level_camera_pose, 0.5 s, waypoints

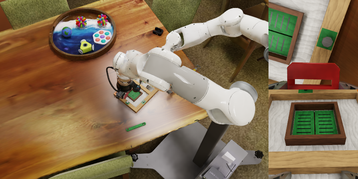R 51 1187 743, -58 53 -62, -73 0 68, 43. L -61 1126 647, -6 100 7, -44 4 -90, 42. Camera 1204, 0 86 51, 100 0 0
R513797436442553438427500568043 L485782412494600507456504410042

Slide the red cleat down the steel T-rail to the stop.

R513797436442553438427500568044 L479785419503600498435500424000
